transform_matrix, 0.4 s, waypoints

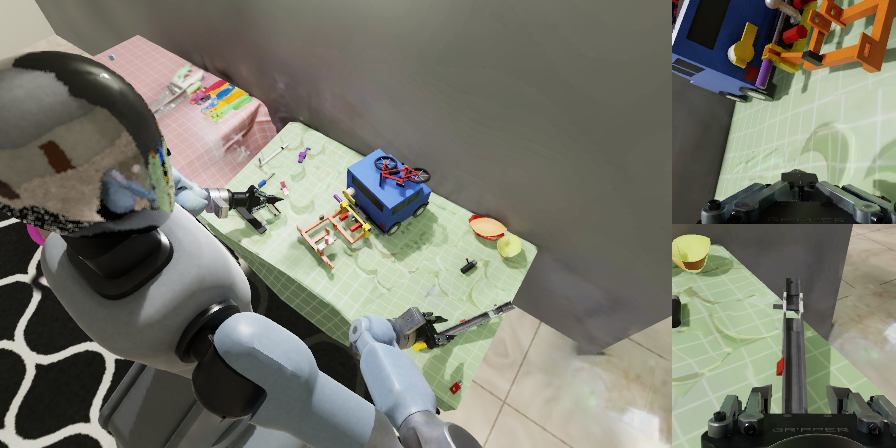R 452 -393 69, 70 -41 -59, -46 -88 6, 44. L 449 261 70, 81 -38 -44, -53 -17 -83, 0. Camera -15 -393 1122, 41 36 -84, 67 -75 0
right matrix: 0.544 -0.462 0.701 0.452 -0.228 -0.885 -0.406 -0.393 0.808 0.061 -0.587 0.069; gripper: 0.044
left matrix: -0.237 -0.533 0.812 0.449 -0.908 -0.175 -0.380 0.261 0.345 -0.828 -0.443 0.070; gripper: 0.000

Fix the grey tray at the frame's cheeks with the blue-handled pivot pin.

right matrix: 0.544 -0.460 0.702 0.452 -0.228 -0.886 -0.404 -0.393 0.808 0.060 -0.586 0.069; gripper: 0.045
left matrix: 0.150 -0.566 0.810 0.443 -0.834 -0.512 -0.204 0.294 0.531 -0.646 -0.549 0.065
